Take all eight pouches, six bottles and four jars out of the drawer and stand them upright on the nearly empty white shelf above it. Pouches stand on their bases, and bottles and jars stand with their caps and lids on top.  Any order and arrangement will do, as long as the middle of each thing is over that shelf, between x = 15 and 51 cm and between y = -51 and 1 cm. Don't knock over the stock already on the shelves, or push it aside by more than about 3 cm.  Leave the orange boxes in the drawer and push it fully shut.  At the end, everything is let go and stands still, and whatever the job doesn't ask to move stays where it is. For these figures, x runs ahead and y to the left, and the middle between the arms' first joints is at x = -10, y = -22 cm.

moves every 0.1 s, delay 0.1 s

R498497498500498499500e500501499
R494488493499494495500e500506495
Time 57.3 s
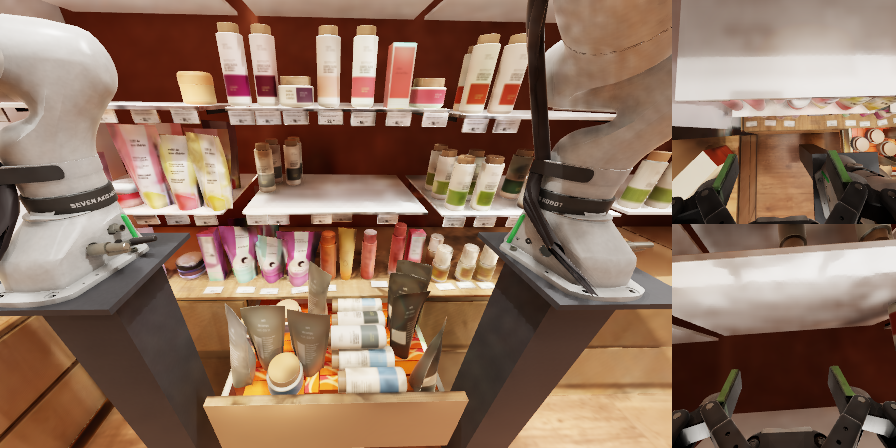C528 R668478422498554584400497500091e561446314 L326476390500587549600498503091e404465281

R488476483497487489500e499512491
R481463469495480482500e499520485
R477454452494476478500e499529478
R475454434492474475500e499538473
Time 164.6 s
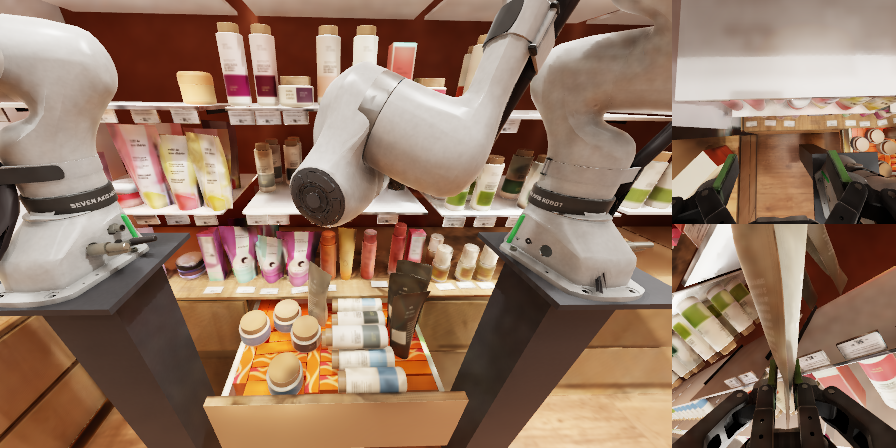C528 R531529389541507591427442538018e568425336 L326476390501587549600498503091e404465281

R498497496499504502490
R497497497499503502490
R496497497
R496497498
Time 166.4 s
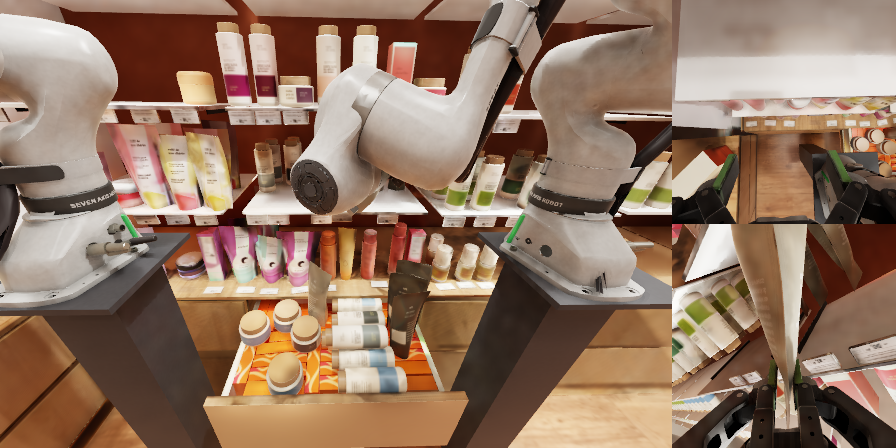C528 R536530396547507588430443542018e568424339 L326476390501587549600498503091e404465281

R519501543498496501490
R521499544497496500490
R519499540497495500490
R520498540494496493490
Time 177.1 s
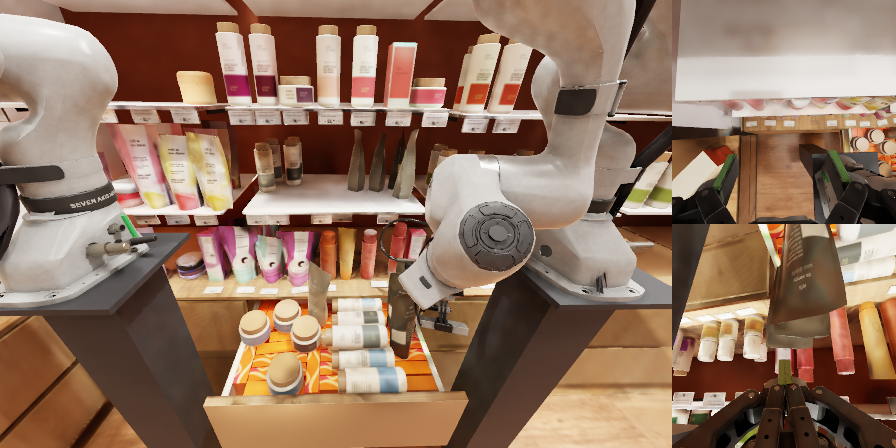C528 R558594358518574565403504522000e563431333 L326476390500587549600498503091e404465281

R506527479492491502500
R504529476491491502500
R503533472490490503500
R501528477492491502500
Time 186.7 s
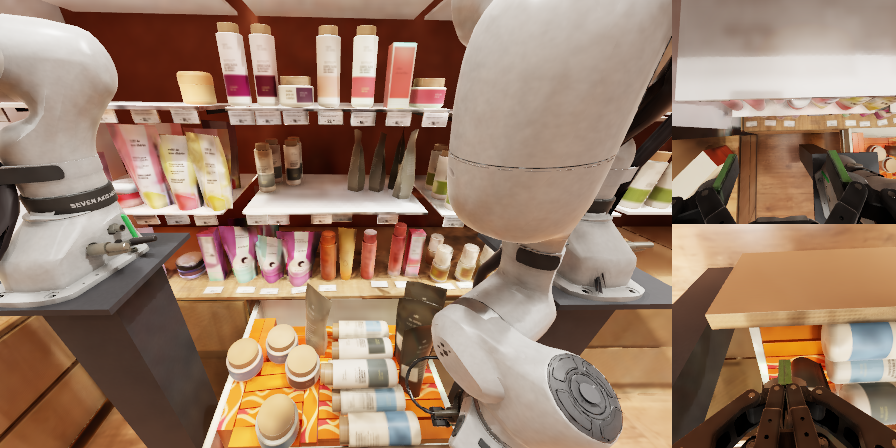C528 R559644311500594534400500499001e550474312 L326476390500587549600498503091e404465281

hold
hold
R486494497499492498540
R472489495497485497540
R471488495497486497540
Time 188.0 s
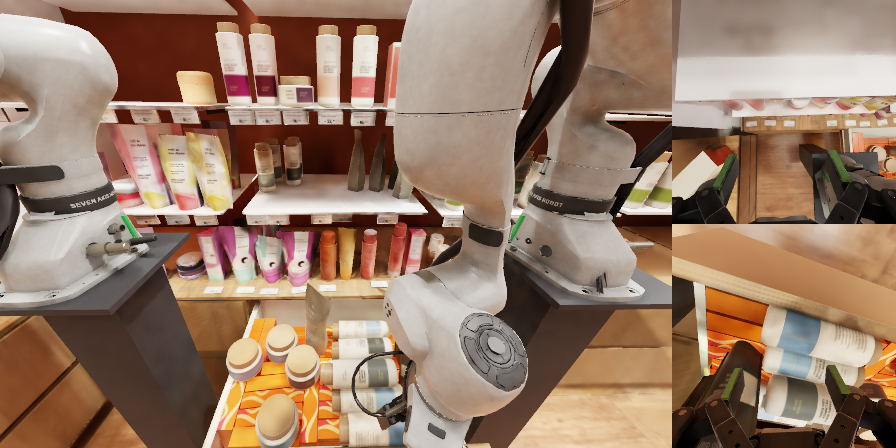C528 R534638315497596527407507463086e544469325 L326476390500587549600498503091e404465281

R467483519496489498500
R463483523496488498500
R469484520496491498500
R469484523496491498500
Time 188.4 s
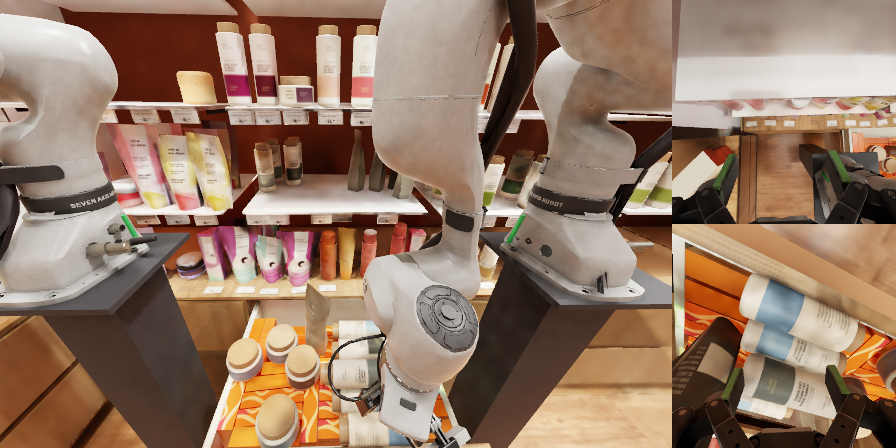C528 R525636321496597525412509454086e541467332 L326476390500587549600498503091e404465281

R471485523496491498500
R472485522497491498500
R475486519497492499500
R479487516496488498500
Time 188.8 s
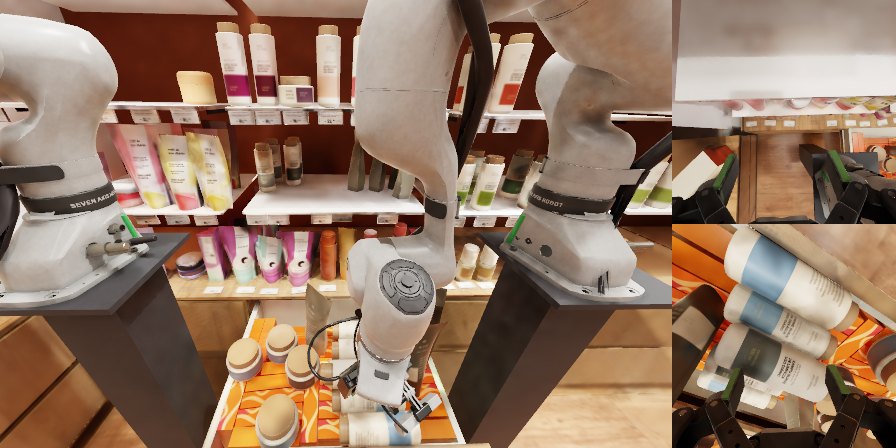C528 R517634328497597522417509446086e539466340 L326476390500587549600498503091e404465281

R483488512495486497500
R486489510495485497500
R490489507496490498500
R492490505496488497500
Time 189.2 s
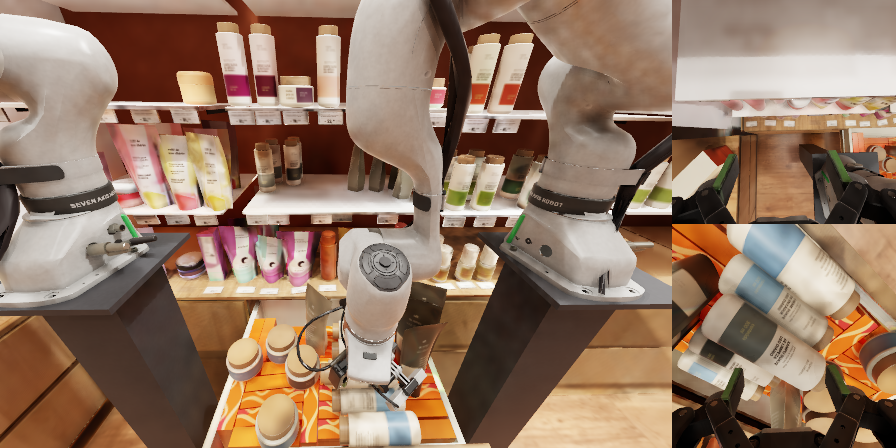C528 R513634332497598519425510435086e538466345 L326476390500587549600498503091e404465281

R493490503495485497500
R493490501495485497500
R493490502494482496500
R494491502494479495500
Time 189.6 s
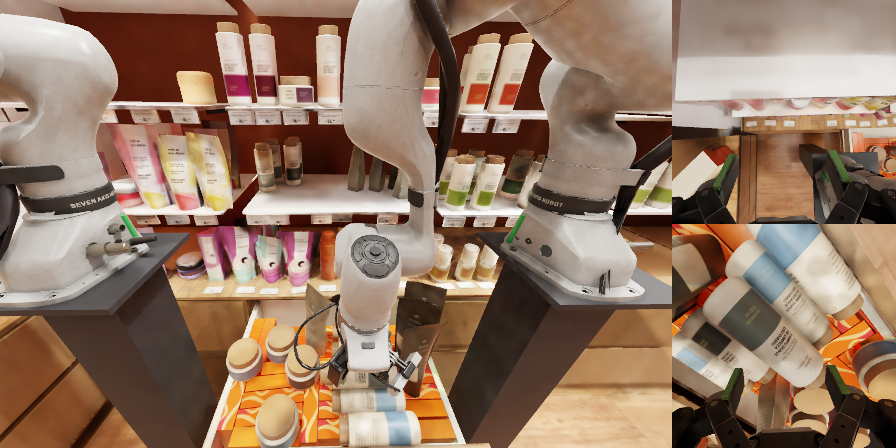C528 R511633333498599515437510423086e537466350 L326476390500587549600498503091e404465281

R495492502493476494500
R496492502492476494500
R497494501492475494500
R500495501493475494500
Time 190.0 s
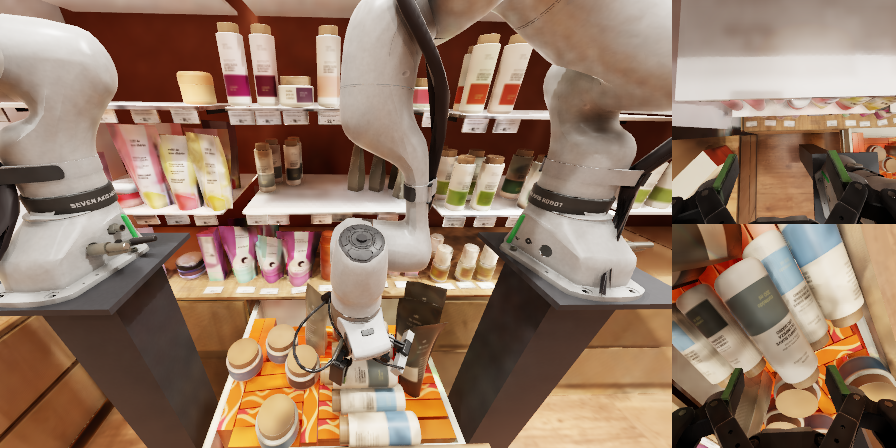C528 R508632334500600509459508409086e537466359 L326476390500587549600498503091e404465281

R503497500493475493500
R506499499494475493500
R507500498494475493500
R507500498494475493500
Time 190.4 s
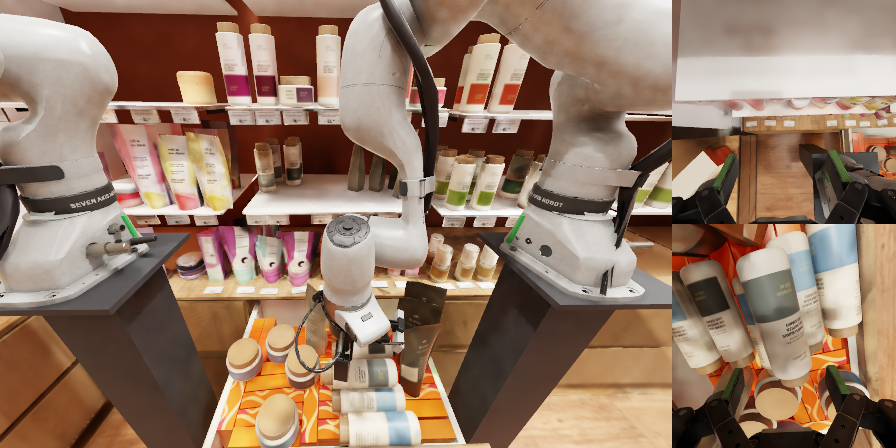C528 R508631334504600503486504401086e537467368 L326476390500587549600498503091e404465281

R506500498495483494500
R504500499497490496500
R503500499498496498500e501501505
R502500499
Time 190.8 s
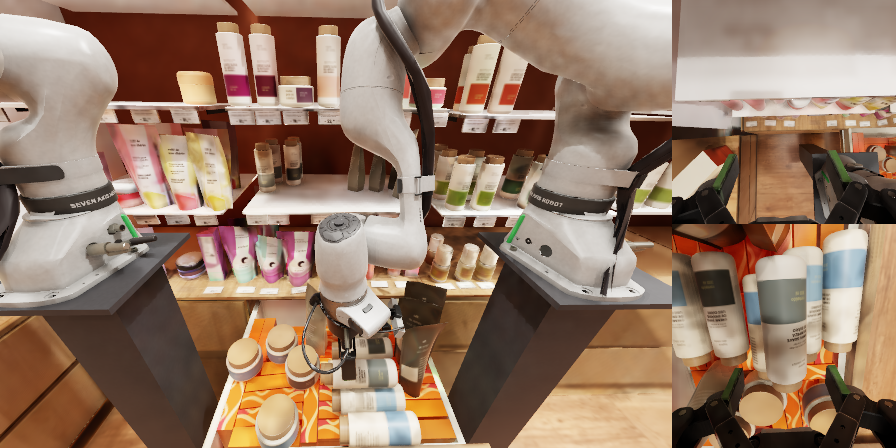C528 R509631334508600501500501400086e538468374 L326476390500587549600498503091e404465281

R502500498
R502500498
R502500498
R502499498
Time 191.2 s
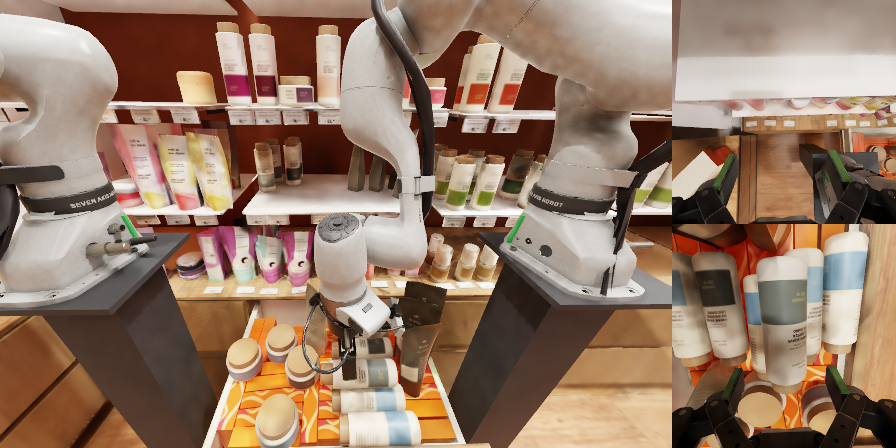C528 R509631334509600500501500400086e538468374 L326476390500587549600498503091e404465281

hold
hold
hold
hold
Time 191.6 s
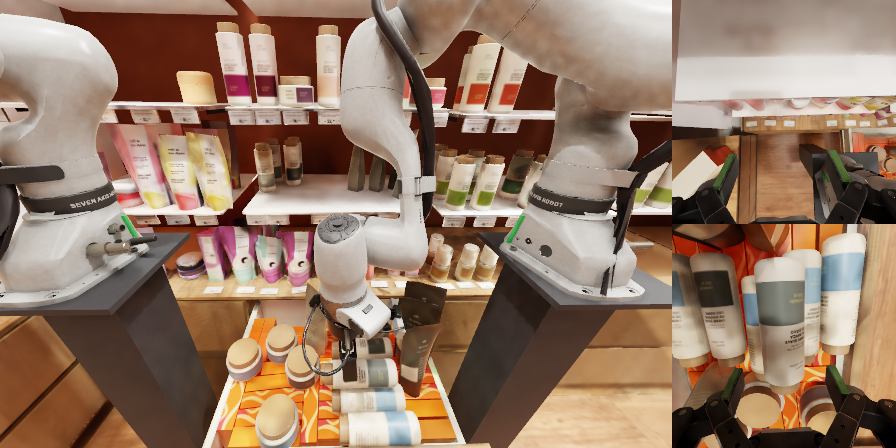C528 R509632333509600500501500400086e538468374 L326476390500587549600498503091e404465281

hold
hold
hold
hold
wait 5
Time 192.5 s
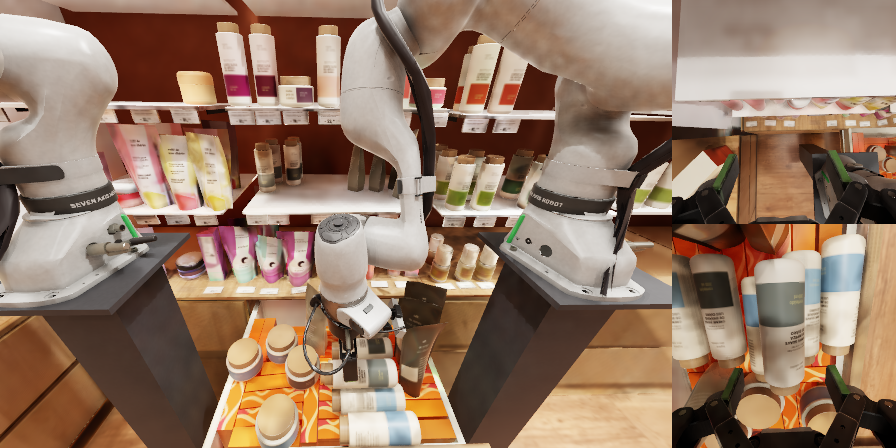C528 R509632333509600500501500400086e537469373 L326476390500587549600498503091e404465281

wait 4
R500509501
R500520501
R500519500
R499526498
R497530496
R495533495
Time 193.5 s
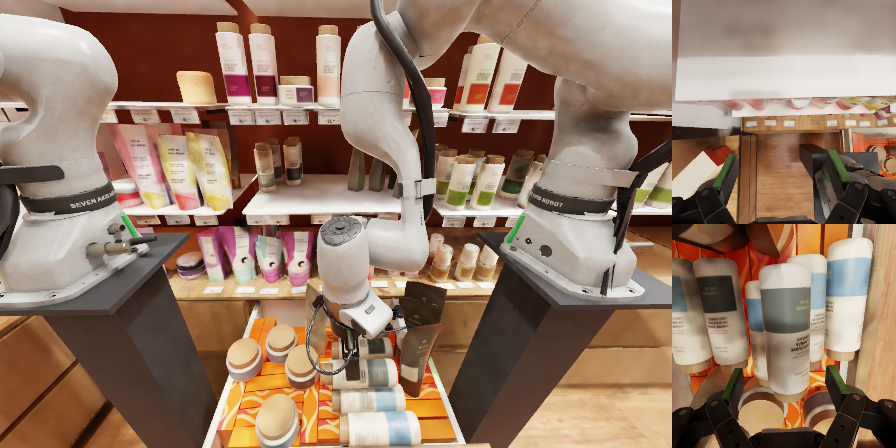C528 R511634335510600501501501400086e537470373 L326476390500587549600498503091e404465281

R494530495
R494528495
R494526496
R494524496
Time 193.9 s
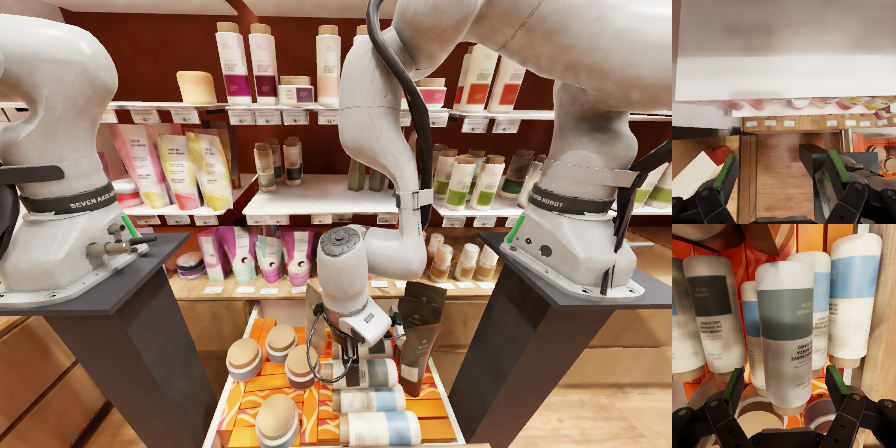C528 R511639334510599500501500400086e536475372 L326476390500587549600498503091e404465281

R495523496
R495523496
R495523496
R495522496
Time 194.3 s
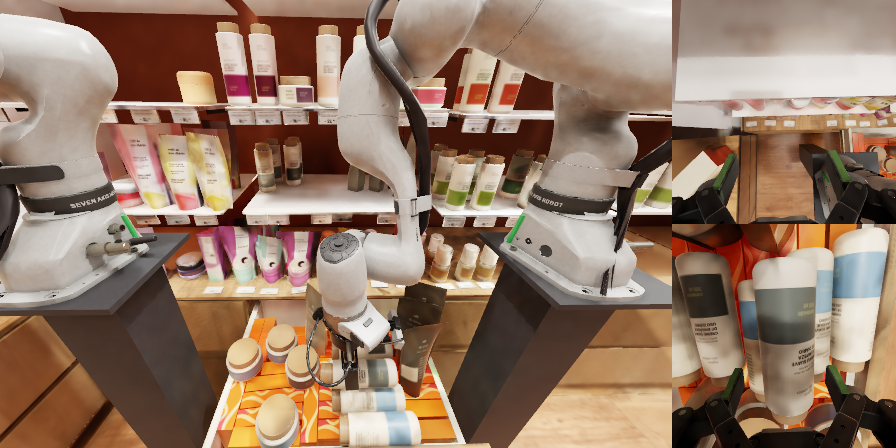C528 R511642334510599500501500400086e535477371 L326476390500587549600498503091e404465281

R495519496
R496517497
R496514497
R496513497
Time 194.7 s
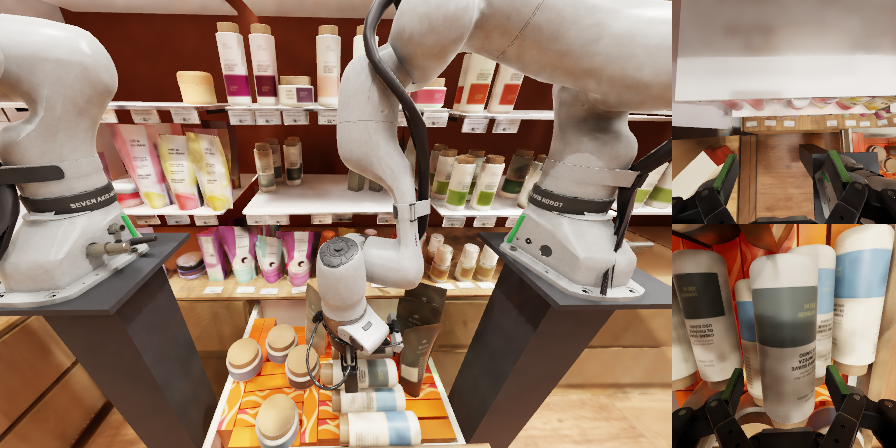C528 R511644334510599500501500400086e535479371 L326476390500587549600498503091e404465281

R496513497
R496513497
R496512497
R497509497
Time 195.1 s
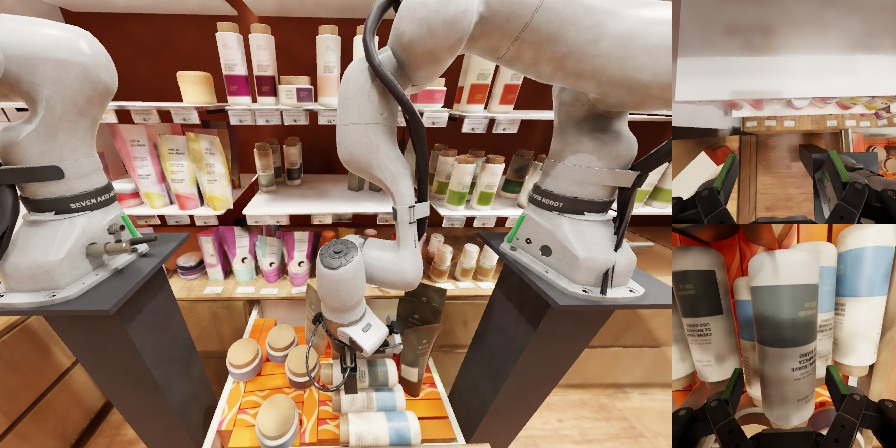C528 R510645334510600500502500400086e535481371 L326476390500587549600498503091e404465281

R498505498
hold
R499498500
R500497501
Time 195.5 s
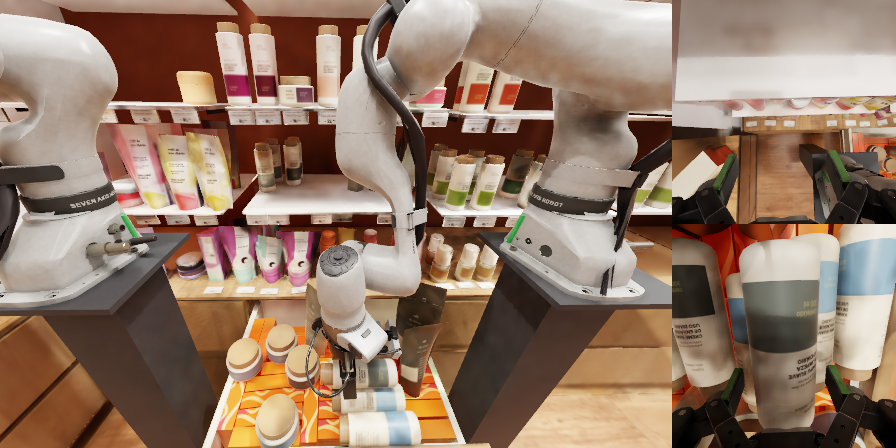C528 R510648333509600500501500400086e535483371 L326476390500587549600498503091e404465281

R500496501
R501496501
R501497501
R501497501
R501497501
R501497501
R501497501
R501497501
R501497501
R501497501
R501497501
R502497501
R502498500
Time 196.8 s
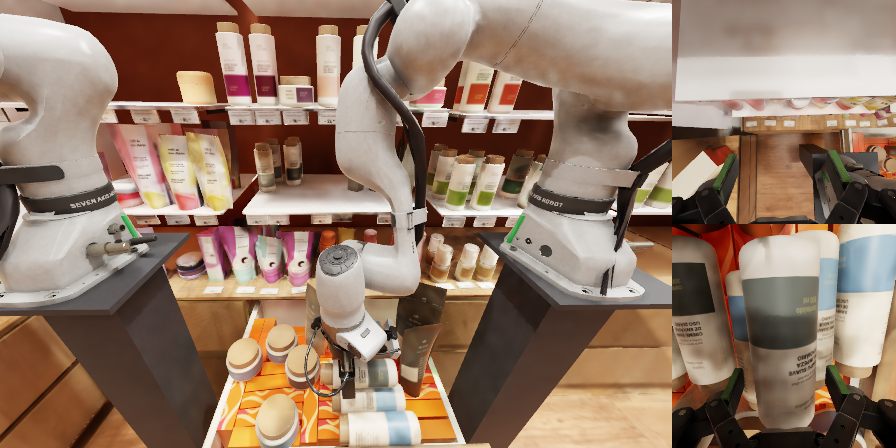C528 R509647334509600500501500400086e535483371 L326476390500587549600498503091e404465281

R502499500500499500460
R501499500500499500460
R501500500500499500460
R500500501500500500460
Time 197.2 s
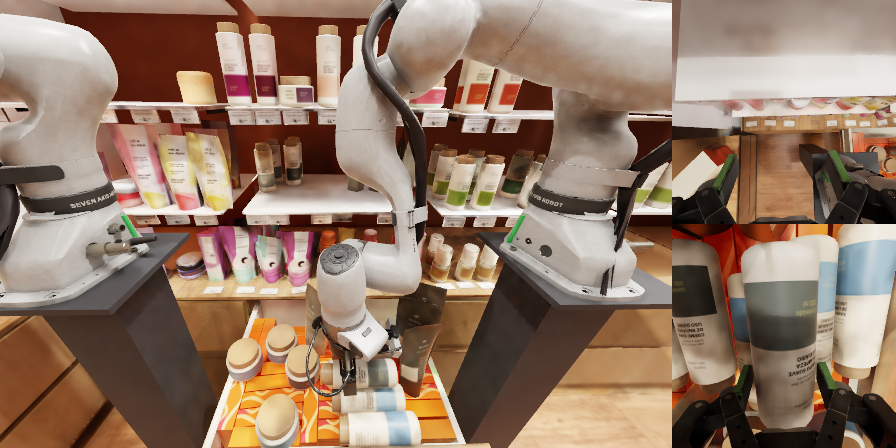C528 R510647333509600500501500400058e535482371 L326476390500587549600498503091e404465281

R500501500500500500460
R500501500500500500460
R500501500500500500460
hold
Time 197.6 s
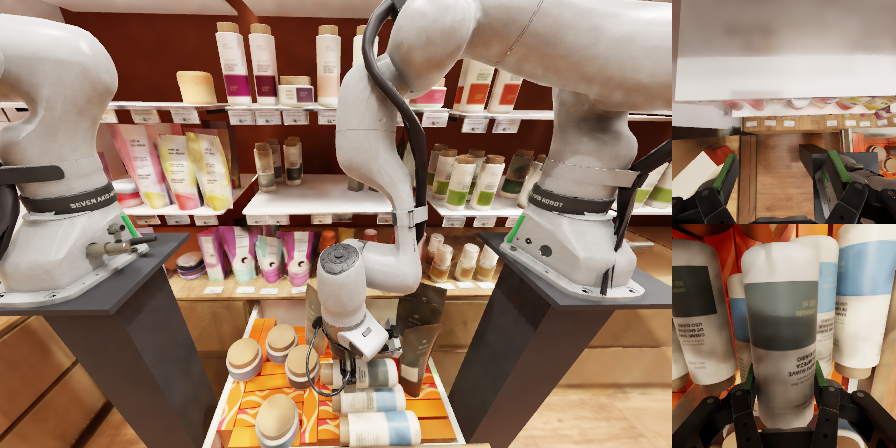C528 R510647333509600500501500400057e535481371 L326476390500587549600498503091e404465281

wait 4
R499487499
R498473498
R490462489501501501490
R482452479502502501490
R480443481506506504490
R483439487510511506490
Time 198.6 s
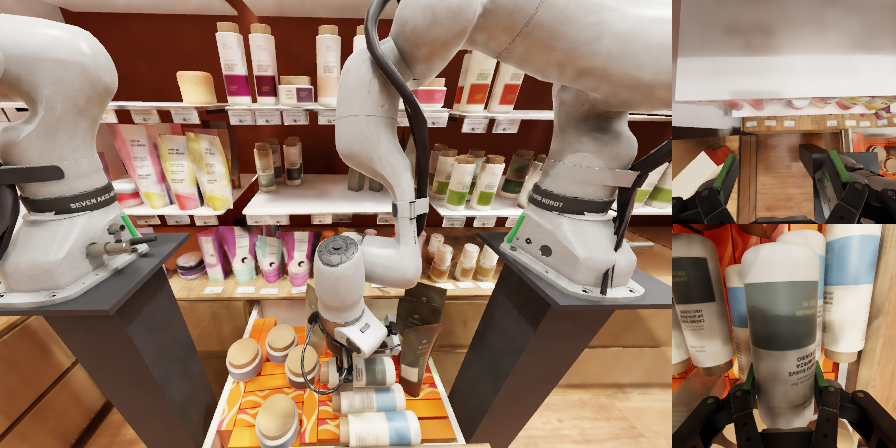C528 R505638329506600501501500400057e536474368 L326476390500587549600498503091e404465281

R491439502514514509490
R497440513517516511490
R499442523519516513490
R499444528519516514490
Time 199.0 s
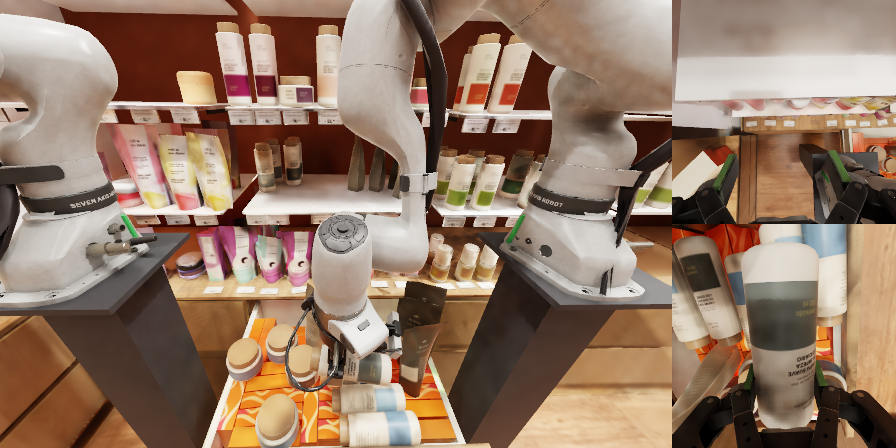C528 R502623330497599513484513402057e539460359 L326476390500587549600498503091e404465281

R497445531519516514490
R495447531519517514490
R494448531518516514490e529457474
R493449531518516514490e529462477
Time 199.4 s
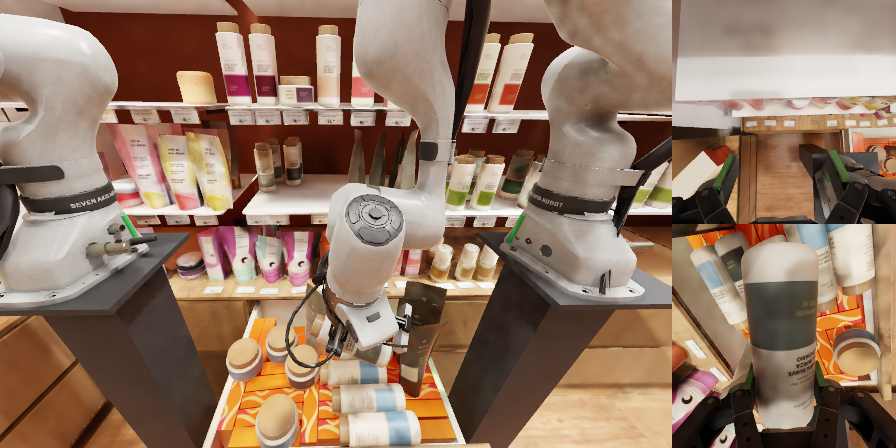C528 R502610338488594533464527410057e546447349 L326476390500587549600498503091e404465281

R492450531518516515490
R492450531518516514490
R492451531518516514490
R492452531517517514490
